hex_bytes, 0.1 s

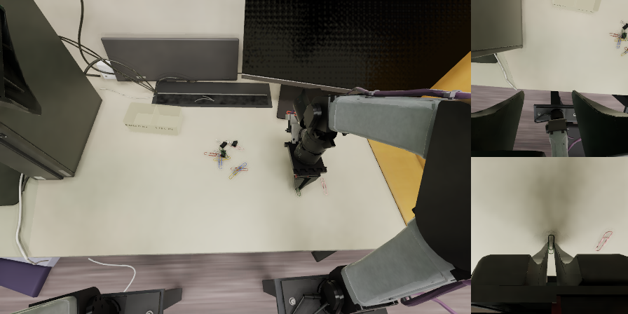R 193 527 216, 0 100 -1, 100 0 7, 9. L -292 221 193, -5 87 48, 100 1 9, 70. Camera 544, 4 87 49, 100 -5 0

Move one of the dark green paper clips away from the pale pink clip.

8217FD7B680180B800BC57F88928657FD7BF775913
